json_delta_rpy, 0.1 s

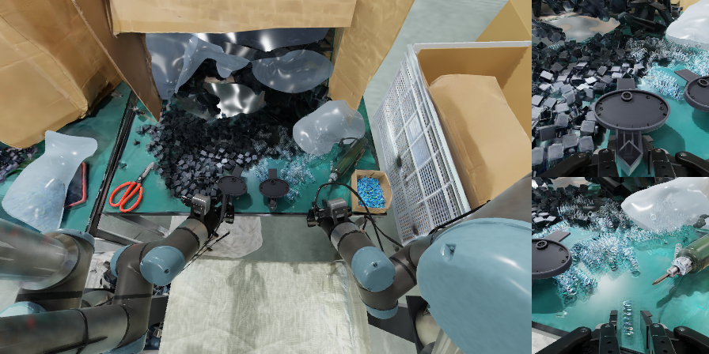R 336 -171 18, 68 18 -71, 26 -96 0, 29. L 344 135 39, 70 -23 -67, -31 -95 0, 32. Camera 102 -32 742, 42 5 -91, 2 -100 -4

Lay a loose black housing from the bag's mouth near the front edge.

{"right": {"position": {"x": 0.2, "y": -0.3, "z": 0.2}, "grip": 0.00}, "left": {"rotation": {"roll": 0.0, "pitch": 0.0, "yaw": -0.2}, "grip": 0.53}}
